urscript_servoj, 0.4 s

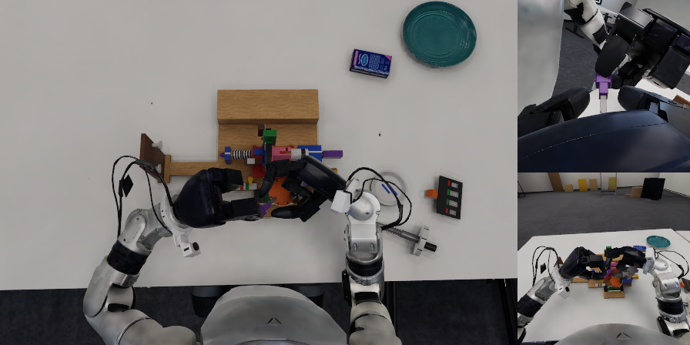R joints -16 -13 7 -30 -4 41 52, 235 7 213, -55 82 -16, 76 57 32, 27, tips -20 63 119, -20 106 119, -53 46 56. L joints -10 46 -24 -12 16 -44 18, 220 28 220, 0 -88 -47, -1 -47 88, 11, tips 5 74 121, 11 102 120, 51 52 62. Camera 147 23 832, 22 1 -98, 3 -100 0
servoj([-0.2779, -0.2198, 0.1143, -0.5239, -0.0635, 0.7193, 0.9084]) # right
rq_move(181) # right
set_thumb([-0.020, 0.063, 0.119]) # right
set_index([-0.020, 0.106, 0.119]) # right
set_middle([-0.053, 0.046, 0.056]) # right
servoj([-0.1817, 0.7954, -0.4250, -0.2084, 0.2794, -0.7670, 0.3180]) # left
rq_move(224) # left
set_thumb([0.005, 0.074, 0.121]) # left
set_index([0.011, 0.102, 0.120]) # left
set_middle([0.051, 0.052, 0.062]) # left

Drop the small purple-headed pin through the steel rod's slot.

servoj([-0.2711, -0.2099, 0.1335, -0.5311, -0.0688, 0.7258, 0.9007]) # right
rq_move(190) # right
set_thumb([-0.020, 0.062, 0.119]) # right
rq_move(255) # left
